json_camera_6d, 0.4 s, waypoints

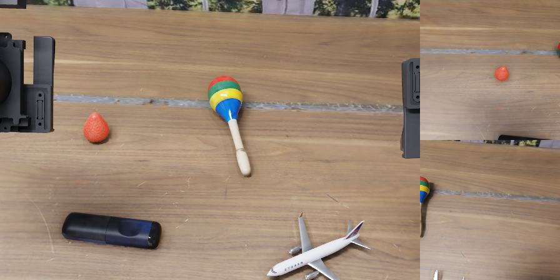R 259 5 663, -2 -8 100, 100 -3 2, 73. L -226 -20 679, 3 -7 100, 100 3 -3, 74. Camera 704, 0 -67 -74
{"right": {"position": [0.259, 0.005, 0.663], "rotation": [-0.033, -0.996, -0.082, 0.999, -0.035, 0.020], "gripper": 0.073}, "left": {"position": [-0.226, -0.020, 0.679], "rotation": [0.026, -0.997, -0.066, 0.999, 0.028, -0.026], "gripper": 0.074}}

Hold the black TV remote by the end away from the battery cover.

{"right": {"position": [0.195, 0.034, 0.695], "rotation": [-0.240, -0.966, -0.096, 0.937, -0.257, 0.238], "gripper": 0.073}, "left": {"position": [-0.226, -0.020, 0.679], "rotation": [0.026, -0.997, -0.066, 0.999, 0.028, -0.026], "gripper": 0.074}}
